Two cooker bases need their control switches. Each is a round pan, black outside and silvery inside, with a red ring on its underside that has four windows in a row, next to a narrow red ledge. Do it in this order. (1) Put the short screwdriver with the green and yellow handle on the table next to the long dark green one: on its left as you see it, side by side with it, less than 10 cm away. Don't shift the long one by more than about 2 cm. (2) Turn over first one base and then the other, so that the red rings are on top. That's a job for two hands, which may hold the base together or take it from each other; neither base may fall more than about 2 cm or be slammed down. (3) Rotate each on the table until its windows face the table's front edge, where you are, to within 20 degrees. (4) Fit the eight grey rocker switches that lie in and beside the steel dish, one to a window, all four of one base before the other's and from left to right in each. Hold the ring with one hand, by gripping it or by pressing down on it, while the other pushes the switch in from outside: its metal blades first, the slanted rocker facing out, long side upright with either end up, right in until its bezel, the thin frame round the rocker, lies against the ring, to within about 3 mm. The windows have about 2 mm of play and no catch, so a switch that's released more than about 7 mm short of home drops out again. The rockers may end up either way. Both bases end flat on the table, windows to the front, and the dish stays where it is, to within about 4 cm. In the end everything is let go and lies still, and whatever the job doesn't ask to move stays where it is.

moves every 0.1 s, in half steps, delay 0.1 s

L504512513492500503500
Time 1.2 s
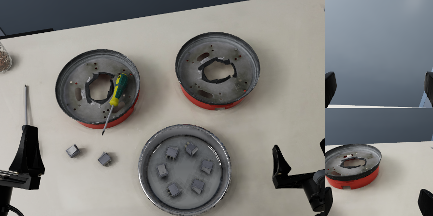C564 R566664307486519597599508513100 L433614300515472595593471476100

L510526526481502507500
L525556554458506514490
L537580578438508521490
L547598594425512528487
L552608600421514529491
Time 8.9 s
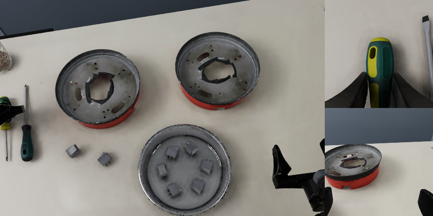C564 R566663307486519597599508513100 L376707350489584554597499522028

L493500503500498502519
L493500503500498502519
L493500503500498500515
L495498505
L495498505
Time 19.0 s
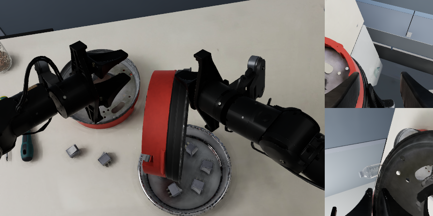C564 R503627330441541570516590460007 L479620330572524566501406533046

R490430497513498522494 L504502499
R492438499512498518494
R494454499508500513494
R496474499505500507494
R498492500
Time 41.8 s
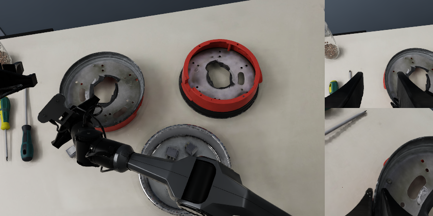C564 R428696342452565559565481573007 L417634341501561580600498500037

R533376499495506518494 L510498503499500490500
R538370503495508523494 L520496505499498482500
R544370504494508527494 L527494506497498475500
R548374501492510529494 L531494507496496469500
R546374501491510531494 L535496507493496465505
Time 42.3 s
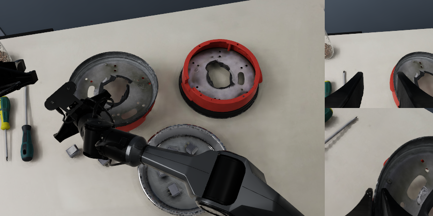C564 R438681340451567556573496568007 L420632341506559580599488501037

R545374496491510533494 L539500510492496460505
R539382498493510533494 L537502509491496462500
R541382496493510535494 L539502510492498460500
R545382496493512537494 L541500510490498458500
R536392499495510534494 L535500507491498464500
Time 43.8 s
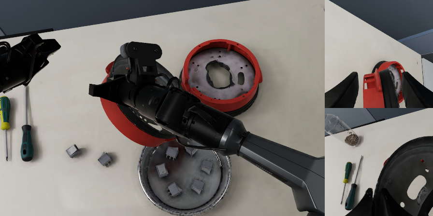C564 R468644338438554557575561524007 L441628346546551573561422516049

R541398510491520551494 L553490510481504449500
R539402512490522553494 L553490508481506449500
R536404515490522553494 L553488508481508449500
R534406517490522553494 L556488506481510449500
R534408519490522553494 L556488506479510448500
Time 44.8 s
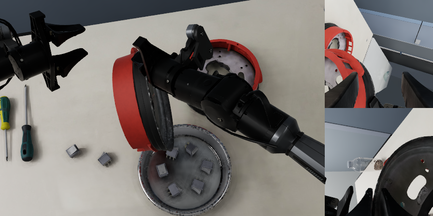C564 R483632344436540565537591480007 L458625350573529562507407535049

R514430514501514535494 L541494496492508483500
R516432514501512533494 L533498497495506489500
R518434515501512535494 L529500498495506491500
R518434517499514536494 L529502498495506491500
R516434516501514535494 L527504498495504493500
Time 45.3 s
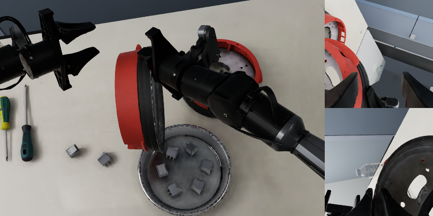C564 R485631346436539567524592470007 L463624349576526560503407537049

R516436516501514533494 L522504499497504493500
R516436514502514531494 L516504500497504493500
R512436512504510527494 L514504500497504495500
R509436509509508523494 L512504500497504495500
R507434507511506520494 L512504500497504495500
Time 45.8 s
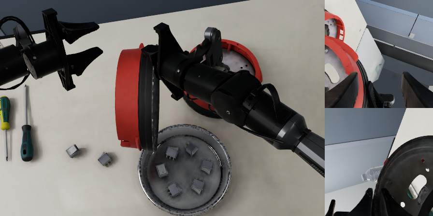C564 R487632348438538568516592463007 L464624349576526560502407537049

R507434507511506520494 L510502499
R507434505511506520494 L506500499
R507434505514504518494 L504498499
R505442507512504516494
R503460505509502509494
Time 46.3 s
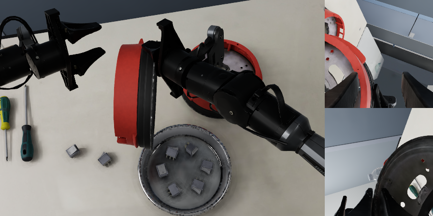C564 R487626348437532571510594466007 L465625350577525559501408538049

R500480502503502507494
R500492500
hold
hold
hold
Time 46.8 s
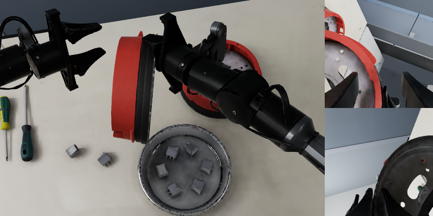C564 R488624349437530572507594467007 L465625350577525559501408538049

L506500499
L514502500498500498500
L526504500494498497500
L534506501492498497500
L536510501492496497500
L532510505492494497500
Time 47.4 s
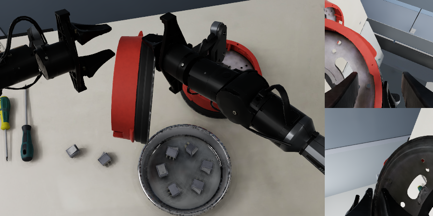C564 R488624349437529572507594467007 L472624348579525556500409541049

L521510505494494499500
L516512504494494499500
L514512504494494499500
L514512504494494499500
L512510504496494499500
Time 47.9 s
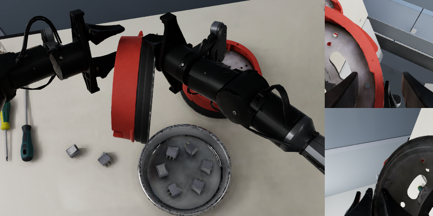C564 R488624349437529572507594467007 L477625348579526556499410543049

L507510505
L507510505496496499500
L509510505496496499500
L505510505496496499500
L501510506
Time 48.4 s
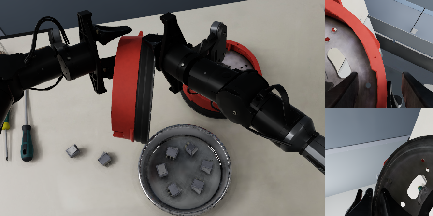C564 R488624349437529572507594467007 L480626348579526556498411545049

L497508506
L495508505
L493508505
L493508505
L495506505
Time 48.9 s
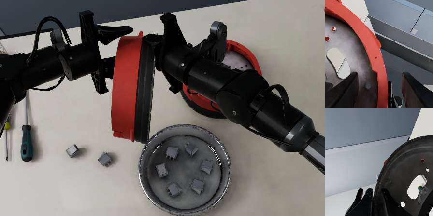C564 R488624349437529572507594467007 L480626348579526556497411545049

L495504503498498500460
L498502502500498500460
L498502500500500500465
L498502500500500500484
R500496502505498497494 L500502500496498497488
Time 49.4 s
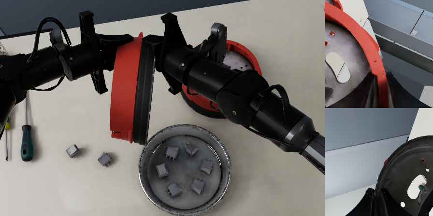C564 R488624349437530572505594465007 L480626349578526557498410544013

R500496502505498497494 L498502500496498499488
R498496502505498497494 L500502500496498499488
R498496500505498497494
R498496500505498497494
R500496502505498497494
R500498502505498497494
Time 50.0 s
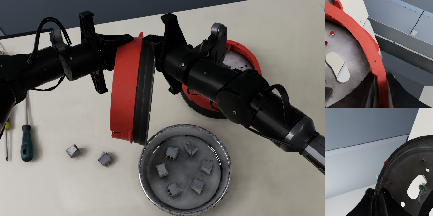C564 R488624349437530571505594465006 L480626349578526557498410544013

R500496502505498497494
R498498500505498497494
hold
R500500502 L500500500
R502502502505500495494 L500498500
R500502502505500495538
R500502502503500496538
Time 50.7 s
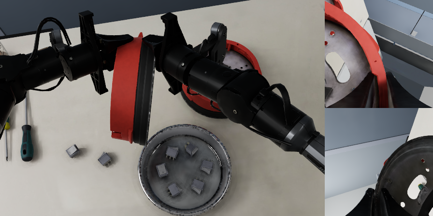C564 R488623349437529572508595469017 L480626348577527557496412547013

R502508502496500499526
R503524496485502504506 L500494500510506503490
R501530496481504505500 L500492498512506504490
R503530496481504507500 L500494500510504503490
R503526496485504506500 L502492498506504501490
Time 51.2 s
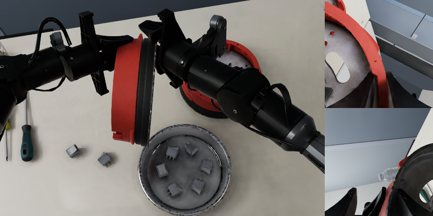C564 R487621349436526572509596473043 L480627349577528558497411546013

R512524498488502500500 L502490498
R524522499490504499500 L503486496
R548518501493504495500 L501490496506502501490
R568516504495506493500 L498496498509502505490
R566516505495506491500 L496514497516506518490
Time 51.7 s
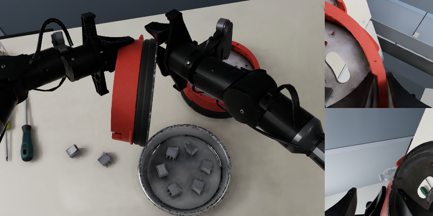C564 R493621349437528573506595469043 L480628349577528557499411545013

R556514504495504493500 L492530497522508529490
R530522500495502493500 L490544499525510536490
R511538495489498492500 L488546500529510539490
R501546496487498490500 L487542504531512539490
R501544496489498490500 L487540504530514541490
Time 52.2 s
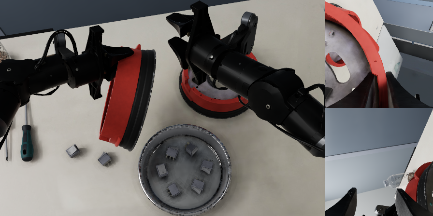C564 R500617350439525575505596472043 L478639348574538555524408531013

R499542496489498492500 L490540503530516541490
R498540498489498492500 L490542501532518541490
R500536498491498493500 L490542503532520541490
R500526500495498495500 L490542503532520543490
R500518502 L489542505532522543490
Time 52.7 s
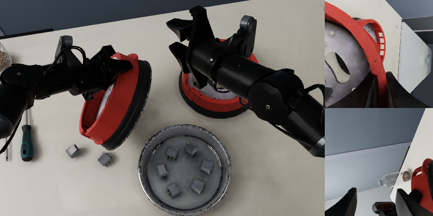C564 R500621349439530574508595469043 L475650348571548551551415511013

R498510502 L489542505532524543490
R498506502 L489542505532526543490
L489542505532526543490
L487540506532528543490
L487540506532530543490
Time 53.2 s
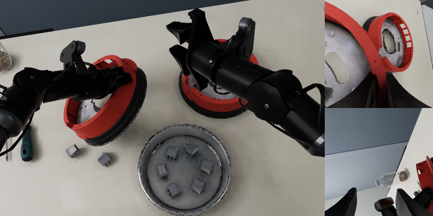C564 R500622349439531573509594468043 L474662347566559547571430488013

L487540508532532543490
L487540508532532543490
L487540508532534541490
L485540508532536541490
L484540510532538541490
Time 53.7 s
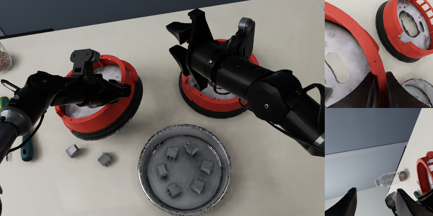C564 R500622349439531573509594468043 L472674346561568541579451463013

L484538510532538541490
L486538512532538541490
L486534512531536539490
L488520514526528530490
L490512515523522522490
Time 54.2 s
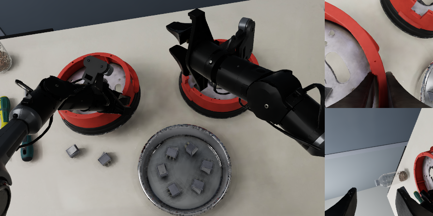C564 R500622349439531573509594468043 L470684345555575536576472441013

L492510515520516517490
L492508515518514515490
L493504517518510513490
L493500517518510513490
L495500518517508510490
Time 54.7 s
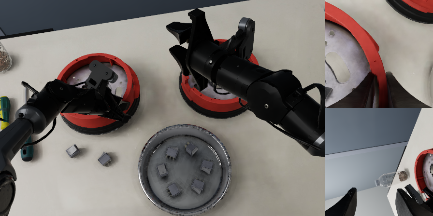C564 R500622349439530573509594468043 L469689345554577534573478435013

L497498518515506508490
L497498518515506508490
L498492516515506508490
L498488516515504506490
L497484518515504506490
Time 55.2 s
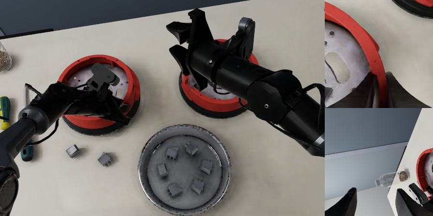C564 R500622349439530573509594468043 L469692345553578533572479434013

L497482518515504506490
L495482518515504506490
L495482518515506506490
L496482514513504506490
L499484510510502503490
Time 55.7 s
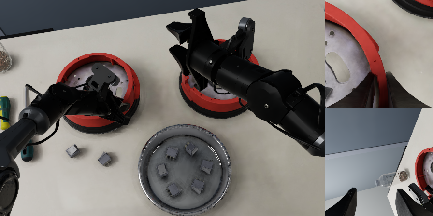C564 R500622349439530573509594468043 L469692346552578536572483432013

L501486506
L499488504
L500492502
hold
hold
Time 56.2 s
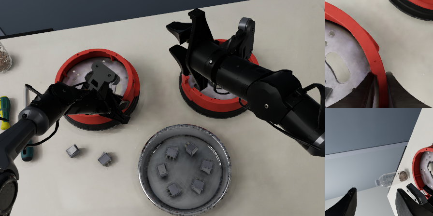C564 R500622349439530573509594468043 L469690347552577537571485432013

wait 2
L500504500
L500510502
L500520502
L500530500
L498538498
L499546496
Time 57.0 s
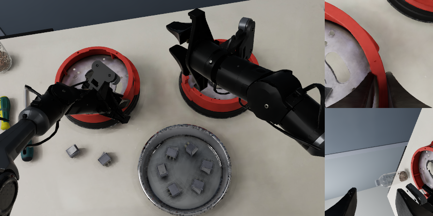C564 R500622349439530573509594468043 L469691348552576539571487431013

L499540494
L499532494
L499526494
L501524494
L501524492494500501490
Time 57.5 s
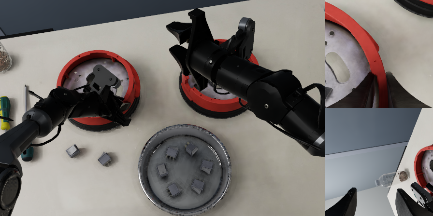C564 R500622349439530573509594468043 L469694348552576539571487431013

L501524490492500501490
L502522488492500499490
L501520490492500499490
L501518490494502501526
L501518490494502501526
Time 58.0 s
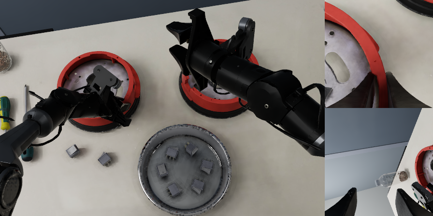C564 R500622349439530573509594468043 L469695348552576539572487431019

L501518490494500499519
L502522486490500499500
L500522486490500499500
L500520486490498499500
L499518490492498499500
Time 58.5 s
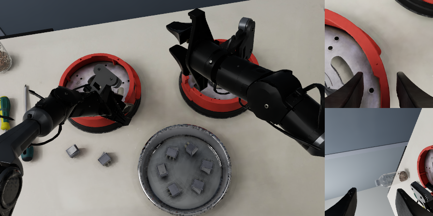C564 R500622349439530573509594468043 L469695348551576539571487431037

L495496489
L491476491498500500500
L491458491
L491444495
L492456499
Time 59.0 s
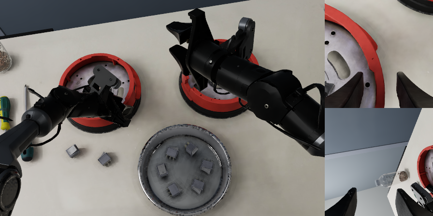C564 R500622349439530573509594468043 L468693346551577537571485431037

L493470503
L495478505
L497480508
L497482508
L497482508
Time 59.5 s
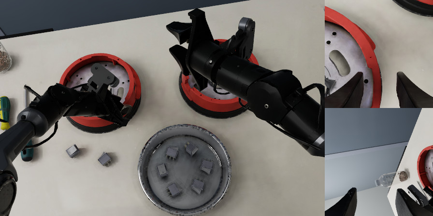C564 R500622349439530573509594468043 L468691345551578537571485431037

L497484506
L497490504
L500494502
hold
hold
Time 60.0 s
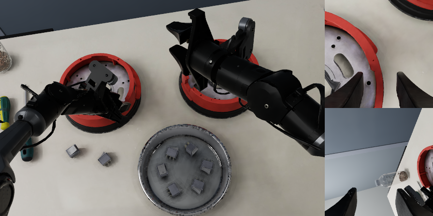C564 R500622349439530573509594468043 L467689346552577538571486431037

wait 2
L502494502498498500500
L503490507496496499500
L503484521488484500500
L502482531480476501500
L500490542473462504500
L502504545469454508500
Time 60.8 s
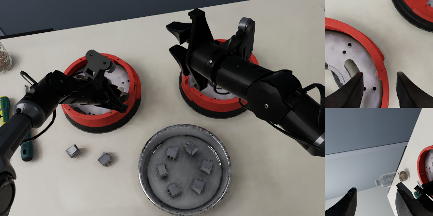C564 R500622349439530573509594468043 L467683352547579539580482442037

L501510547470444512500
L501512551474438514500
L499510552484432514500
L497510552490426515500
L494510554500422514505
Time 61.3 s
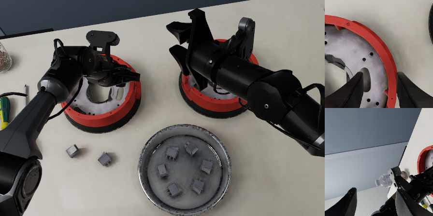C564 R500622349439530573509594468043 L466682364521588542598484485037

L494508554506420511505
L495506552517420509500
L497506550523420505500
L498512544526430504500
L499518538526440502500
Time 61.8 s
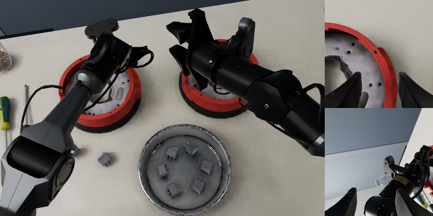C564 R500622349439530573509594468043 L464681375488583555591488539042

L499524524518462501500
L502528514510478501500
L503522507504492503500
L506516503
L508512501
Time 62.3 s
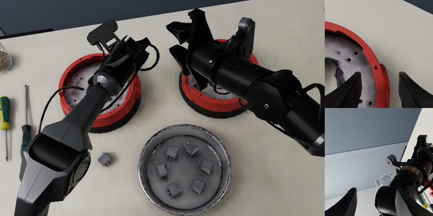C564 R500622349439530573509594468043 L463683379477578558582484555042

L508512499
L508514499
L508514499
L506512499
L504508501
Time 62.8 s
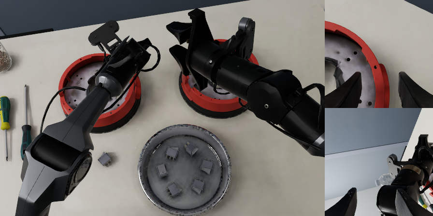C564 R500622349439530573509594468043 L464684379476578558583485554042

hold
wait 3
L502506500
L502514500
L504530501
L508544499500504498500
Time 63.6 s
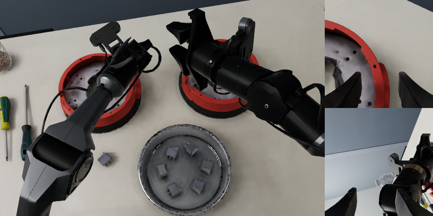C564 R500622349439530573509594468043 L464685379476577559583485554042

L508554497
L510554497500506500500
L508544497
L508534499
L504520499
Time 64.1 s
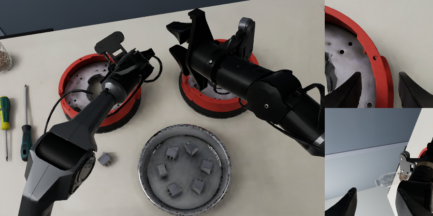C564 R500622349439530573509594468043 L465694378477577559584485552042

L502512498
L502508498
L502506498
L502506498
L500506498
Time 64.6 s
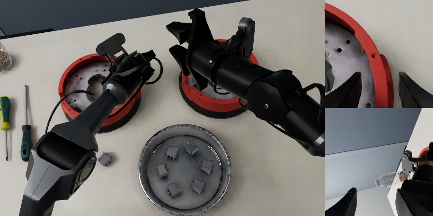C564 R500622349439530573509594468043 L466695378478577560584485551042

L500506498500502498460
L500504498500500498460
L500498500500500500473
L498494500500498500488
L496494499500500502489
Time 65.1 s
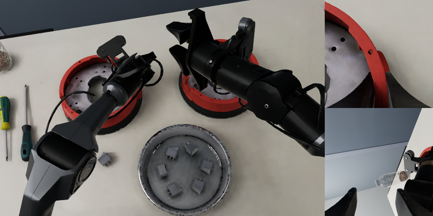C564 R500622349439530573509594468043 L466697378479577560584484551012

L498494502500500500489
L500494498500506500490
L503494494500510502490
L506496487500520502490
L507498481500528502490
L510498473502540502490
L515496468502548502490
